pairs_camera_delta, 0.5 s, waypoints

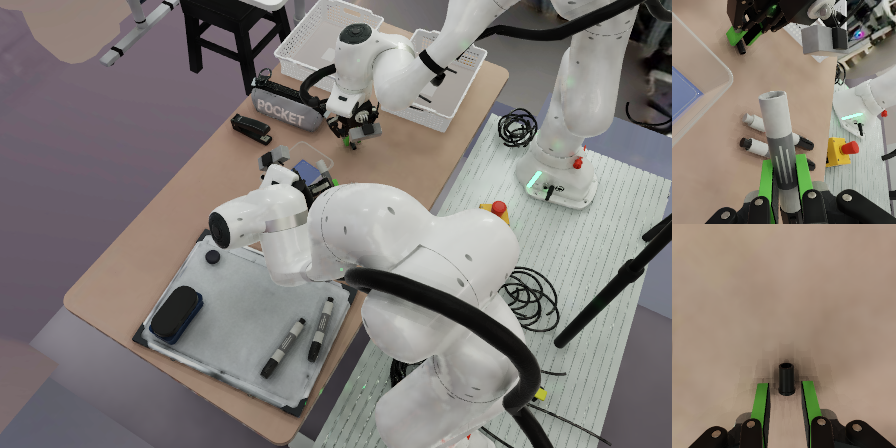R 42 -228 1474, 0 53 85, -94 29 -19, 28. L -14 -82 1250, 58 -27 77, 68 -36 -64, 19. Camera 1151, 0 -53 -85

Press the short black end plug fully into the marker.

R: position x=-1 y=+1 z=+2 rotation rx=+0.4 ry=+0.2 rz=+0.4 grip=-28 | L: position x=+0 y=+0 z=+0 grip=-19
